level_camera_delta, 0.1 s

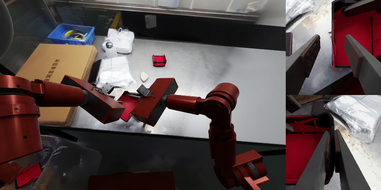R -28 398 240, -64 61 46, 56 -4 83, 4. L -86 385 206, 28 86 42, 83 1 -56, 33. Camera 512, 4 85 52, 100 -5 0

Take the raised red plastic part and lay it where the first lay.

R500500500500500500496 L500504501500500500499
